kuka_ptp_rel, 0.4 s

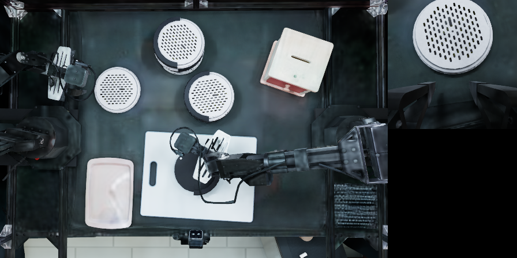R joints 10 18 13 -11 50 46, -44 -37 39, 10 16 -98, -87 49 -1, 18. L joints 78 -16 59 -30 50 109, 176 347 42, -8 -39 -92, -98 22 -1, 50. Camera 2 -5 867, 3 1 -100, 0 -100 -1

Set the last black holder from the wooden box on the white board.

R: PTP_REL {A1 -0.18, A2 0.02, A3 -0.01, A4 0.41, A5 -0.09, A6 -0.41}
R: GRIP(0.0)
L: GRIP(50.1)
